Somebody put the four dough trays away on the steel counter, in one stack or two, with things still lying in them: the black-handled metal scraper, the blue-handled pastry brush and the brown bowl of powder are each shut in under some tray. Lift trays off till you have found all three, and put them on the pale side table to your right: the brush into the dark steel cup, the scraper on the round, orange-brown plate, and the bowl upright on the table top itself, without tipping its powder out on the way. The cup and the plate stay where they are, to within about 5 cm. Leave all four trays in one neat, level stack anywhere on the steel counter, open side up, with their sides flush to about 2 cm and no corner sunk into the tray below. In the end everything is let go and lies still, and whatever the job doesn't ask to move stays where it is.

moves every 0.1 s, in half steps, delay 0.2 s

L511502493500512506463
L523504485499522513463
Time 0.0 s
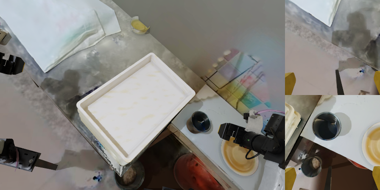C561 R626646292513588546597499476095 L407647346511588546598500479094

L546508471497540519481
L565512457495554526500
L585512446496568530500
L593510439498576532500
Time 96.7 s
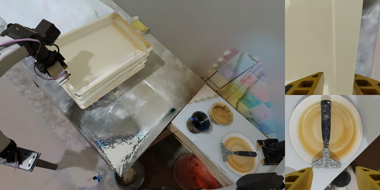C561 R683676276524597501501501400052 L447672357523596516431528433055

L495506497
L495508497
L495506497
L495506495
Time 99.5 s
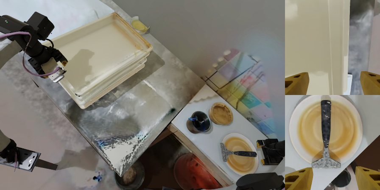C561 R683676276524597501501501400052 L445660353527596513430528434061

L436450439511498501500
L426466425509494502500
L428470426509490504500
L449474448511492503500
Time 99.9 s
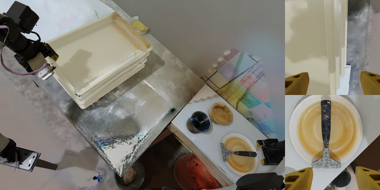C561 R683676276524597501501501400052 L436652347527595518432532434061

L464484466507492504500
L477494490505494505500
L483500505506494507500
L487500506506496507500
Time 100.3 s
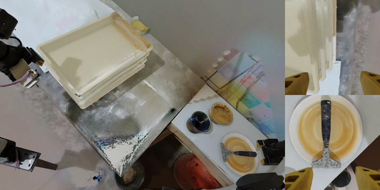C561 R683676276524597501501501400052 L430649340527594521434534433061

L489498507505496505500
L491494506507496504500
L493494506507498504500
L491494506507498504500
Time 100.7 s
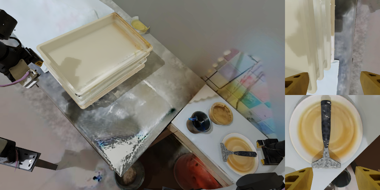C561 R683676276524597501501501400052 L430649340525594521434533432061

L493494504505498505500
L493494504505498505500
L493494504505498505500
L493494504505498503500
L493494504505498503500
L495494503505498503500
L495494503505498503500
L495494503505498503500
L495494503505498503500
L497494503505498503500
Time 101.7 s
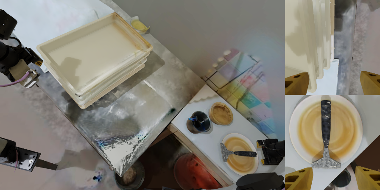C561 R683676276524597501501501400052 L429649340525594522434533432061

L497492503
L497492503
L495492503
L497492503
L497492503
L497492503
L497492503
L497492503
L497492503
L497492503
